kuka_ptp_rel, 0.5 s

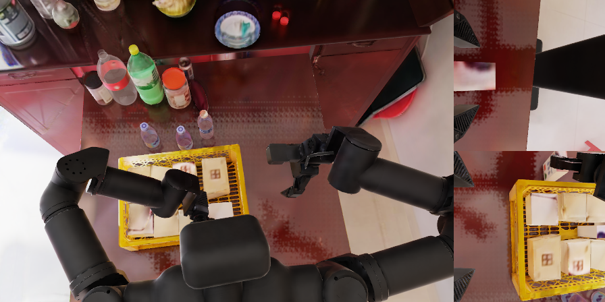R joints 73 -101 -83 -144 -45 58 55, 312 -189 305, 0 34 -94, 100 0 0, 96. L joints 86 151 51 -124 9 -2 -55, 118 47 124, -49 -4 -87, -8 100 0, 72. Camera 17 -20 1313, 37 -2 -93, -9 -100 -2

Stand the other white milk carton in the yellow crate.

R: GRIP(95.3)
L: PTP_REL {A1 1.41, A2 0.78, A3 -0.59, A4 1.76, A5 -1.06, A6 -0.41, A7 0.79}
L: GRIP(70.5)
